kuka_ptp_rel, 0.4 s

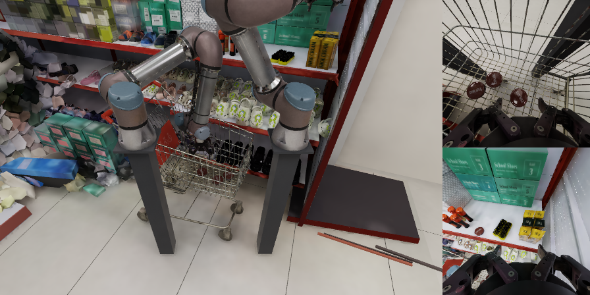R joints 36 -124 111 -101 -69 -220, 380 -458 284, 50 -9 -86, -17 -99 0, 87. L joints 37 -18 123 -182 -106 -48, 256 83 -490, -34 1 -94, 3 100 0, 87. Camera -799 -27 492, 77 0 -64, 0 -100 1

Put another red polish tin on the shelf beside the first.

R: PTP_REL {A1 0.07, A2 -0.07, A3 0.14, A4 -0.09, A5 0.04, A6 0.05}
R: GRIP(87.6)
L: PTP_REL {A1 0.02, A2 0.55, A3 -0.26, A4 -0.21, A5 -0.06, A6 -0.07}
L: GRIP(87.1)
